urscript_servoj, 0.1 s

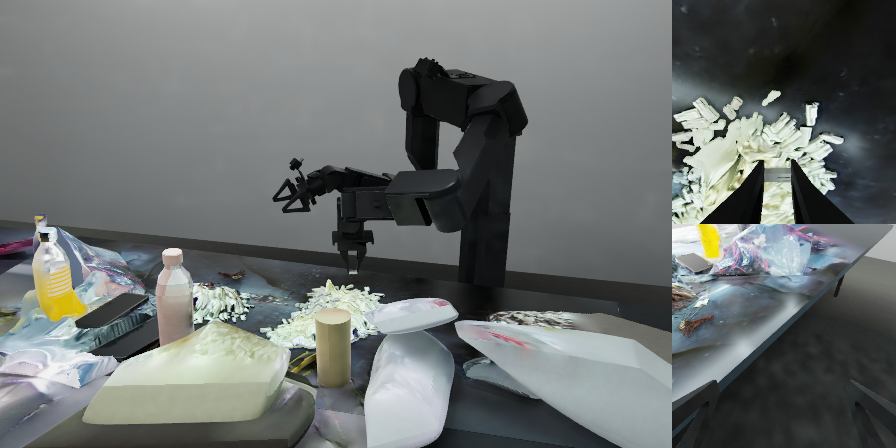R joints 3 6 -1 -112 -5 -1 43, 437 -236 126, 92 -2 -39, -1 -100 2, 99. L joints 62 -39 -86 94 53 -51 -71, 369 163 71, -2 0 -100, -94 33 2, 19. Camera 1005 1739 811, -33 -88 -34, -94 35 0
servoj([0.0485, 0.0977, -0.0194, -1.9597, -0.0798, -0.0147, 0.7441]) # right
rq_move(1) # right
servoj([1.0771, -0.6861, -1.5022, 1.6371, 0.9299, -0.8877, -1.2404]) # left
rq_move(206) # left

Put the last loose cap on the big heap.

servoj([0.0493, 0.0935, -0.0155, -1.9580, -0.0745, -0.0165, 0.7424]) # right
servoj([1.1539, -0.6823, -1.4755, 1.4209, 0.9783, -0.9393, -1.2081]) # left
rq_move(213) # left
